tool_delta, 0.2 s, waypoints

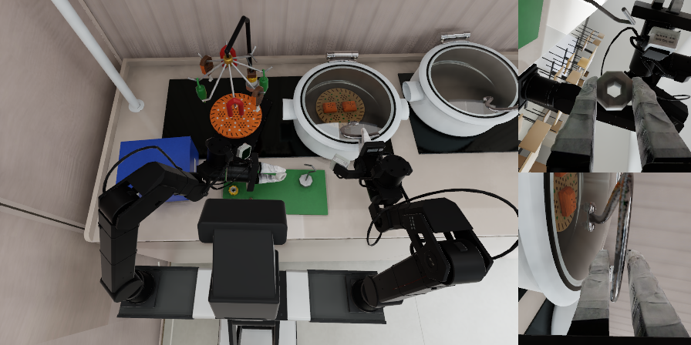R 271 667 376, -6 20 98, -2 -98 20, 16. L 43 701 276, 98 20 1, 18 -91 38, 27. Camera 844, -1 93 37, 100 1 0

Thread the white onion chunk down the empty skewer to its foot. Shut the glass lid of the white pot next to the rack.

R500499500500500500499 L510499512494499483488
